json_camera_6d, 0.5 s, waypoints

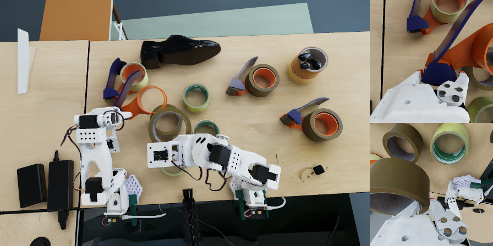R -31 69 509, -59 4 80, 3 100 -2, 8. L -194 -19 589, -5 -8 100, 99 -10 4, 53. Camera 696, 2 -26 -96
{"right": {"position": [-0.031, 0.069, 0.509], "rotation": [0.804, -0.011, 0.595, 0.031, 0.999, -0.023], "gripper": 0.008}, "left": {"position": [-0.194, -0.019, 0.589], "rotation": [-0.095, -0.992, -0.087, 0.994, -0.098, 0.040], "gripper": 0.053}}

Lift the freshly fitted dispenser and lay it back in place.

{"right": {"position": [-0.039, 0.067, 0.508], "rotation": [0.794, -0.035, 0.607, 0.047, 0.999, -0.004], "gripper": 0.000}, "left": {"position": [-0.177, -0.013, 0.585], "rotation": [0.257, -0.963, -0.083, 0.966, 0.254, 0.044], "gripper": 0.013}}
